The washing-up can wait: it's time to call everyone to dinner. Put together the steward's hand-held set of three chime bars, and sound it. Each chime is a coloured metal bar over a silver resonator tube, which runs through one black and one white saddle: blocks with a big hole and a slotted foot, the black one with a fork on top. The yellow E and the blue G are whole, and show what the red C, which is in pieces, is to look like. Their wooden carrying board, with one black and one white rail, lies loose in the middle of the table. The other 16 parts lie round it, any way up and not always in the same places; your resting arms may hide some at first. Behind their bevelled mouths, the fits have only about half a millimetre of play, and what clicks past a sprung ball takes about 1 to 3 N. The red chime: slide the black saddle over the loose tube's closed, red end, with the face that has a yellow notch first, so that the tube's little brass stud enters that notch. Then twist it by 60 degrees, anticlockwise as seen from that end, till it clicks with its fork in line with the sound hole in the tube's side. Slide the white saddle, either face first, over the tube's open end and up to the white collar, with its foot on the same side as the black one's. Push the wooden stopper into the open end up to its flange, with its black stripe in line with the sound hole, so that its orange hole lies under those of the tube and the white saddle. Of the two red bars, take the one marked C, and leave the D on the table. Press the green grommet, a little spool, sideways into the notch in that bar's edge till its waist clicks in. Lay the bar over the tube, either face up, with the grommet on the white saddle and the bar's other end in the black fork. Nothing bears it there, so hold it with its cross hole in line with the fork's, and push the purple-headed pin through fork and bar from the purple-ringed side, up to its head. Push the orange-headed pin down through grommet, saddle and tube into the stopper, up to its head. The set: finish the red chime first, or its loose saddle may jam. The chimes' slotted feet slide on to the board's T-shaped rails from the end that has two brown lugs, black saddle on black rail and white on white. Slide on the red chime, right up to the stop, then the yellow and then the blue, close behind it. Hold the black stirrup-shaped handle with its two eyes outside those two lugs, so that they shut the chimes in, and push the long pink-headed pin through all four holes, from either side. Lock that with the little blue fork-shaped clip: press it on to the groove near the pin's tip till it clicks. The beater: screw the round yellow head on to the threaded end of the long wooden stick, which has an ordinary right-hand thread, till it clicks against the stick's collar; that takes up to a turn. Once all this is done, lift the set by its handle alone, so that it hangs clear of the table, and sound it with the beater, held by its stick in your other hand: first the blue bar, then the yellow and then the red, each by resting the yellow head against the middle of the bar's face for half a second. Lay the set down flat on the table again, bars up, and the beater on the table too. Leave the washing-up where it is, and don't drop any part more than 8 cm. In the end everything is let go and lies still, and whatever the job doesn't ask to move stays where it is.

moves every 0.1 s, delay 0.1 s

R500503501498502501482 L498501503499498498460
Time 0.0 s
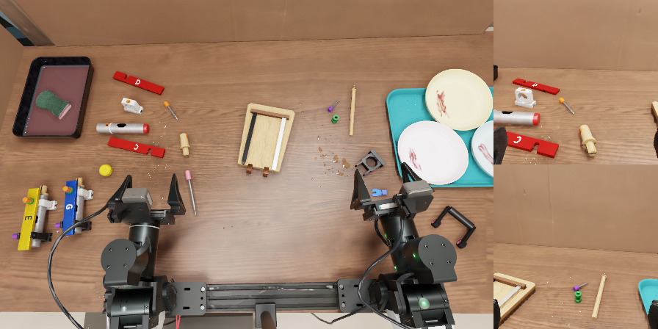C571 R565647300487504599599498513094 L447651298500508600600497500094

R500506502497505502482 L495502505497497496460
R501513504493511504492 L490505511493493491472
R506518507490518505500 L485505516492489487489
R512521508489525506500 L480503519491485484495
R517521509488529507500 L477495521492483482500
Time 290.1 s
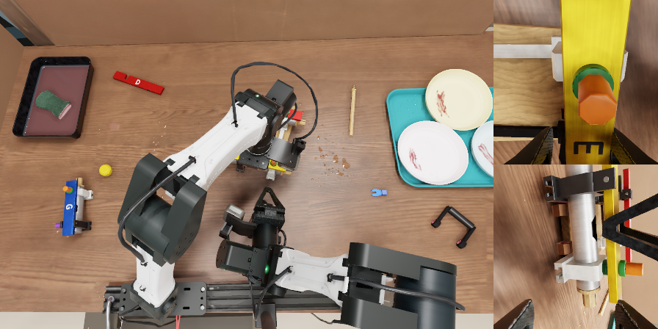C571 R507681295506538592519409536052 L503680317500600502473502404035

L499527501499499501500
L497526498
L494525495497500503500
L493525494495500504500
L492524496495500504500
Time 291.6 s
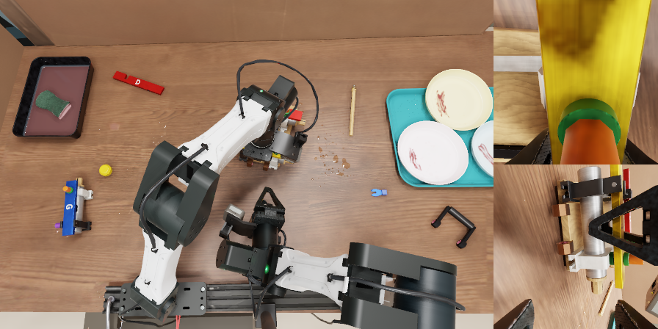C571 R507681295506538592519409536052 L506686324501600504473504404035

L495509495498499502500
L496506495
L497506495
L497505495
L497505495
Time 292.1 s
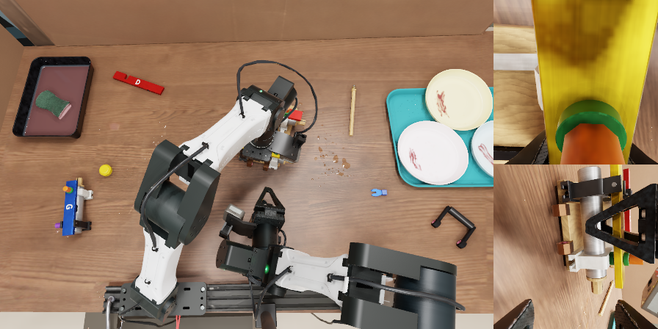C571 R507681295506538592519409536052 L505687324500600503473503404035

L498504496
L499503497
hold
hold
hold
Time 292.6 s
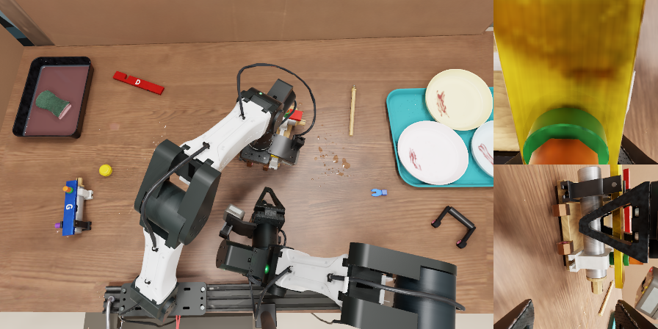C571 R507681295506538592519409536052 L504689323499600501473501404035

hold
L501500502
L501500504
L503500507
L504499511
L507496517
L509492524501500498500
L509491528
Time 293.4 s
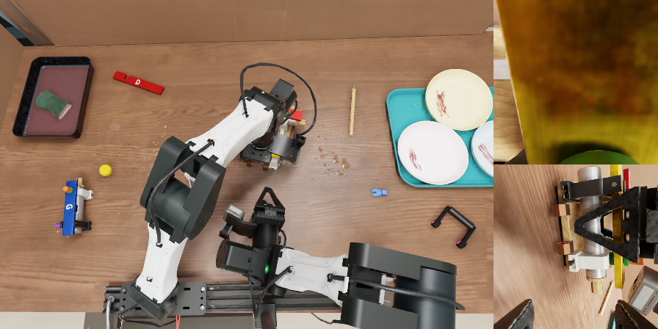C571 R507681295506538592519409536052 L505691324498600500473499404035

L509491532502500497500
L507491525503501497500
L507491524503501497500
L507491522503502498500
L508491524503502497500
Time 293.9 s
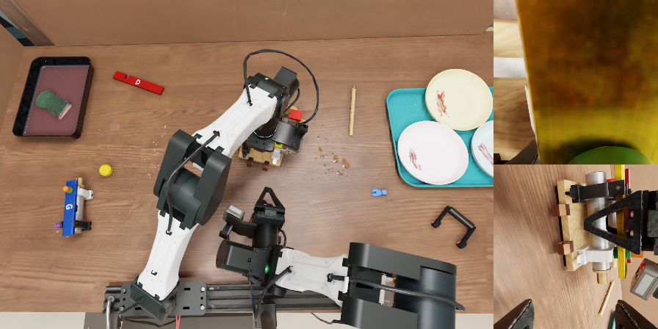C571 R507681295506538592519409536052 L507691331498600499475498403035

L506491519503502497500
L505491517503502498500
L505492516502502498500
L505492517502502498500
L504492517503502498500
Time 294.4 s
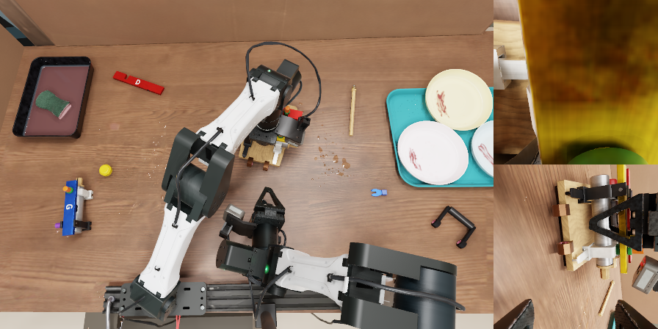C571 R507681295506538592519409536052 L509690336498600499475498403035

L504492517503501497500
L504492516502501498500
L503493513502502498500
L503493511502502498500
L502492509502502498500
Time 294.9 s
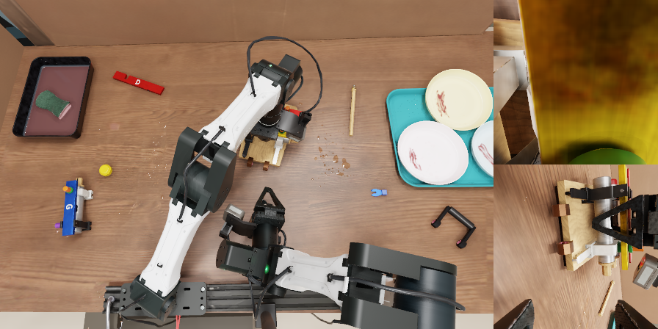C571 R507681295506538592519409536052 L509690338498600499475498403035

L502492509503502498500
L502493508503502498500
L501493506502502498500
L501493506
L501494505
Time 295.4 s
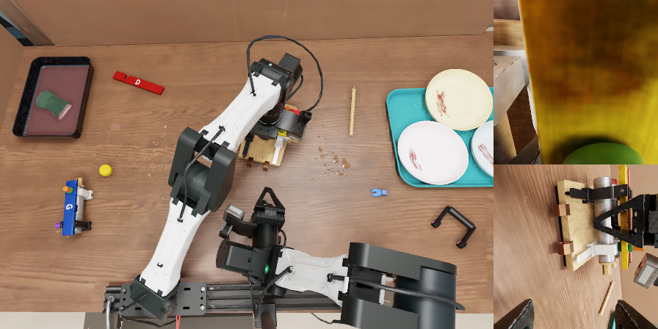C571 R507681295506538592519409536052 L510690339498600500474499403035

L501496503
L501497502
L501497502
L501497502
L501497502
L501498502
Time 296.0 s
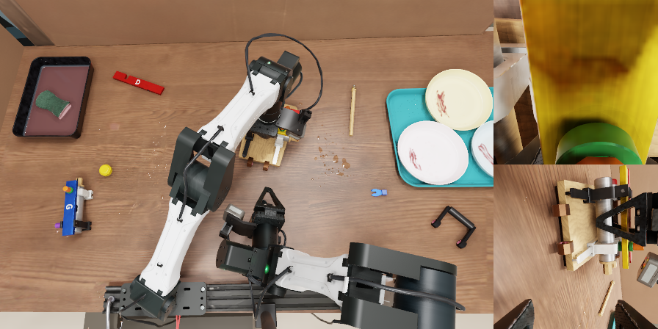C571 R507681295506538592519409536052 L510689340499600500473500404035

L501498502
L500499502
L500499502
L500499501
L501499500501500500517
L501499498501501500517
L500498494500501500508
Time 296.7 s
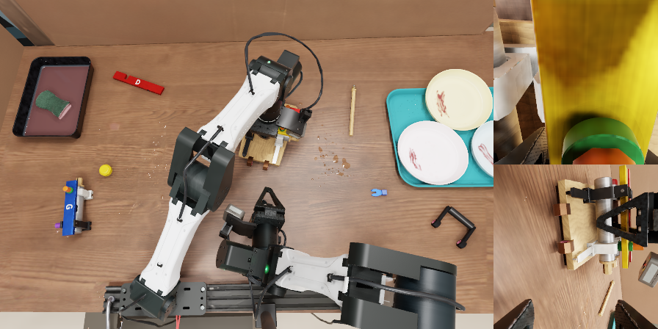C571 R507681295506538592519409536052 L510689340500600501473501404046

L500497491
L500485489
L499473487
L500460488
L502448491
